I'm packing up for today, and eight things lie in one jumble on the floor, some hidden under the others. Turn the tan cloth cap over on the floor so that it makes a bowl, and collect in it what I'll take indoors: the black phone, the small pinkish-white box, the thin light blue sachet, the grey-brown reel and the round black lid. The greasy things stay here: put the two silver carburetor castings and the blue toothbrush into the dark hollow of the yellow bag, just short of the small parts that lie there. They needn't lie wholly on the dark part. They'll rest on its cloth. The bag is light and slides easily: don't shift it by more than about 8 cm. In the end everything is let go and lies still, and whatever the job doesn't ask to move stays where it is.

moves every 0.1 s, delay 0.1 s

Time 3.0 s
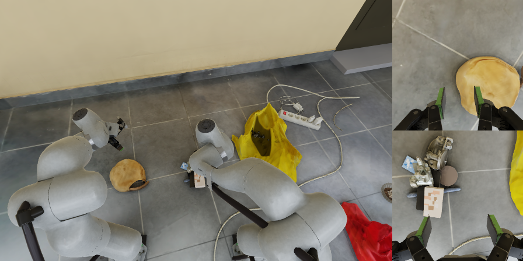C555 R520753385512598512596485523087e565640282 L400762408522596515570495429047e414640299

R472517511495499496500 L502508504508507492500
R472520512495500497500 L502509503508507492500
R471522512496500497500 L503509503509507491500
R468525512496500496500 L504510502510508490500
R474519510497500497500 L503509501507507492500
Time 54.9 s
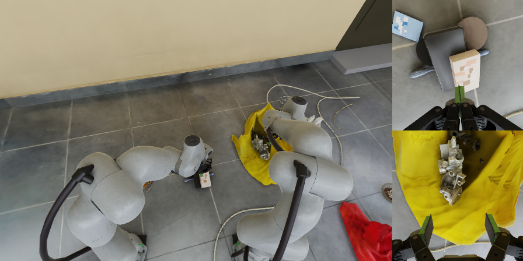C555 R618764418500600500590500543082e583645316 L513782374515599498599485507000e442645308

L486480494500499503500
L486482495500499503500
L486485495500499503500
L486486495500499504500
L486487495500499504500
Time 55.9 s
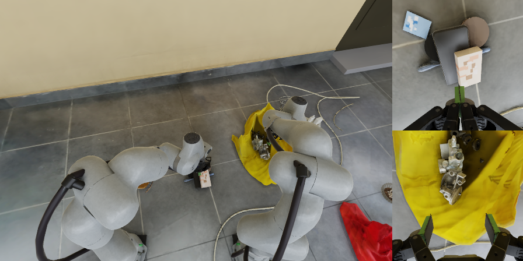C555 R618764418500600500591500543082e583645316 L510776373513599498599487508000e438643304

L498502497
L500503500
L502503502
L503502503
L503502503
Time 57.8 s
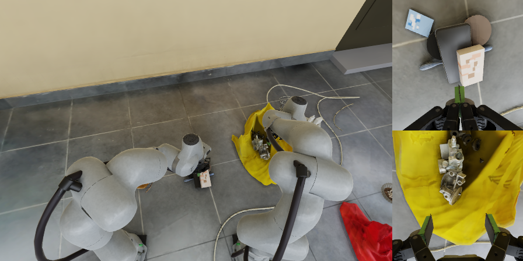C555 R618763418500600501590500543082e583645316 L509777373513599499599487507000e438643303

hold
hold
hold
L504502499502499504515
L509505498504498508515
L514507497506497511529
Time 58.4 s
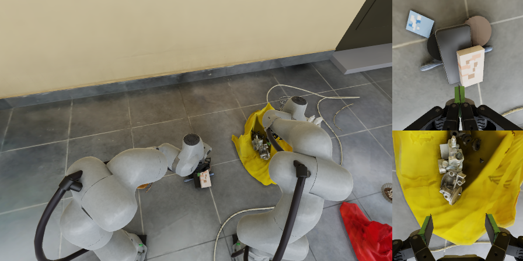C555 R618764418500600501590500543082e583645316 L509777373510600501599490508013e439643304

L519508496507496512516
L519509496507496513529
L518509497506496513517
L516508498506496513529
L515508499506496513517
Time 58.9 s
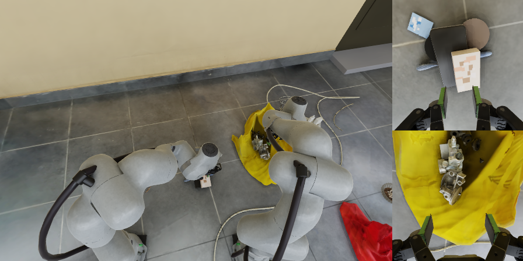C555 R618764418500600501591500542082e583645316 L516780372494599512599504512045e445645306

L513508500507496514529
L512509501507496514516
L507518504505497511515
L501527507503498507500
L494536510501498504500
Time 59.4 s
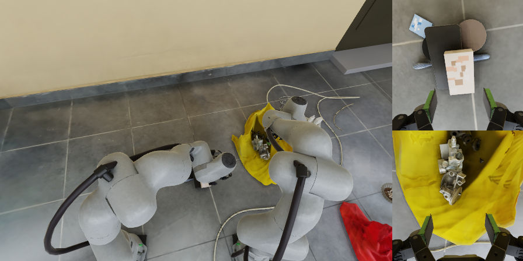C555 R618764418500600501591500542082e583645316 L521785371480596520597517516074e453649309

L489541512500499503500
L491533511
L495525508
L498513505
L500505504
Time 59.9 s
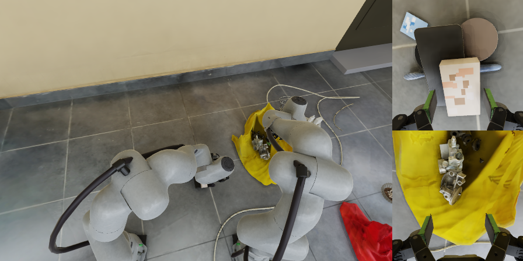C555 R618764418500600501591500542082e583645316 L518797374477595519597520516074e459654314

L500500503
L500499503
L499500503
L499501503
L499502502
L499502502
L499502502
L499501502
L499501502500499499460
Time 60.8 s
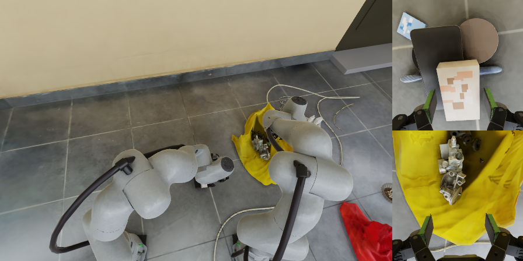C555 R618764418500600501591500542082e583645316 L518798374477595519597520516074e460655315

L499500501500499499460
L499500501500500499460
L499500500500500500460
L498501500500500500460
L498500500500500500460
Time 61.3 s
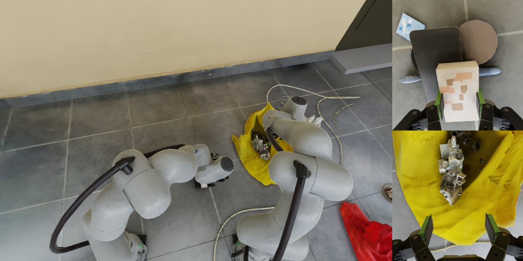C555 R618764418500600501591500542082e583645316 L518798375478596520597519517050e460655315

L498500500500500500460
L498500500
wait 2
L499501499
L499494498
L499488498
L499471498
L499453498
L499434497
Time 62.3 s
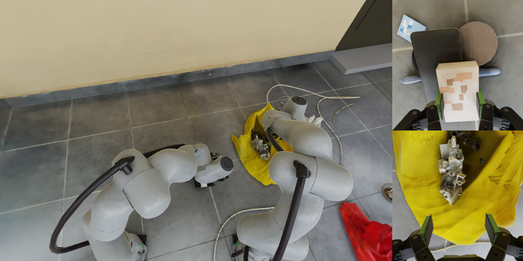C555 R618764418500600501591500542082e583645316 L518796376478595520597518517050e458654314

L498421495
L498436492
L498456491497501500490
L497478489496501500490
L497492488495501501490
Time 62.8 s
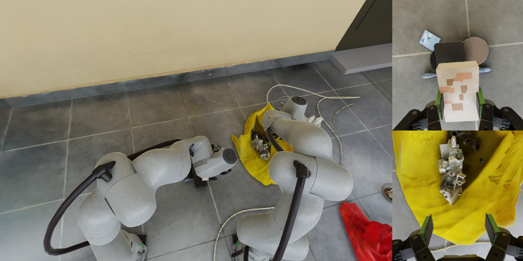C555 R618764418500600501591500542082e583645316 L519777378479595524597517518050e451648308

L496497488495501501490
L497496488495501501490
L499494491496500501490
L499493494
L500493498
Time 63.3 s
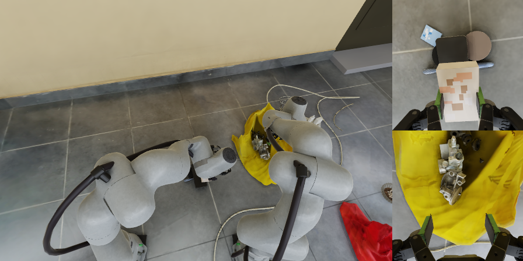C555 R618764418500600501591500542082e583645316 L518778374478596519597519517050e450648307

L500494500
L501496501
hold
hold
hold
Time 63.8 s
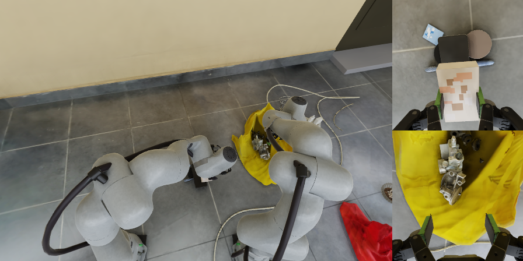C555 R618764418500600501591500542082e583645316 L518776374478596519597519517050e449647307

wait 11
L486497502499503499490
L472493503498505499490
L460489503497507498490
L450488502497509497490
L445488500497510495490
L444490497498511494490
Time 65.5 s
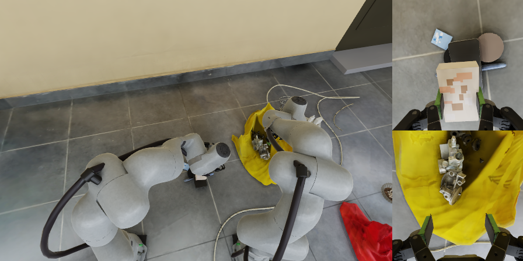C555 R618764418500600501591500542082e583645316 L507775378478596516597521509050e444645306

L456492495499508494490
L457494493499508494490
L457494494498509494490
L453495495498510494490
L461495496499508495490
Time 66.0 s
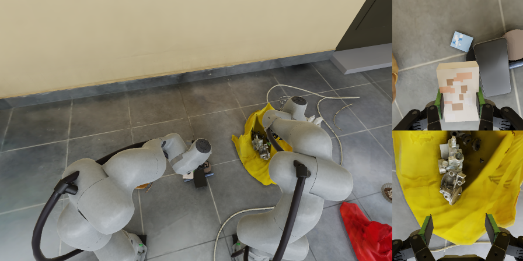C555 R618764418500600501591500542082e583645316 L490774378482597514598518498050e435642301

L459495496499508494490
L458495495498509494490
L454495495498510494490
L462495495499508494490
L462494495499508494490
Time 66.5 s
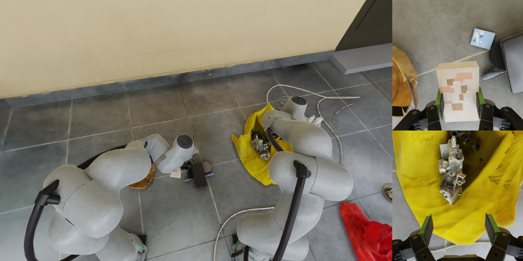C555 R618764418500600501591500542082e583645316 L474774380485598510598516488050e427640297

L461494495499509494490
L457495495499510494490
L465495495500508494490
L464495495500508494490
L463495494499508493490
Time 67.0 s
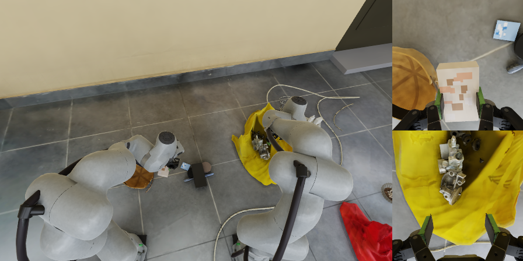C555 R618764418500600501591500543082e583645316 L460774381488599507597513478050e420639293

L459495495499510493490
L467496495500508494490
L466496495500508494490
L465496495500508494490
L460496496499510494490
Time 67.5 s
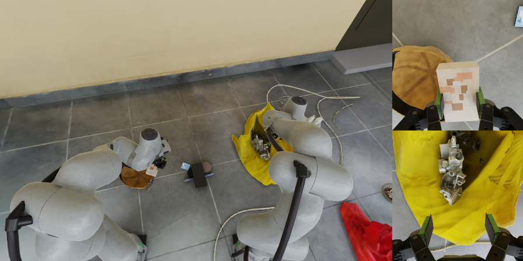C555 R618764418500600501591500543082e583645316 L445774382492600504594509468050e415639290

L468496495500508494490
L467499494499509494490
L467502493498510494490
L463506494497511494490
L472505493498509495490
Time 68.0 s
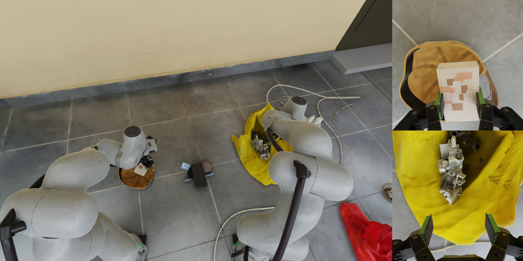C555 R618764418500600501591500543082e583645316 L429775383497600501590503457050e411640290

L478514494499505496490
L484524495500503498490
L491536496
L495543498
L498539499
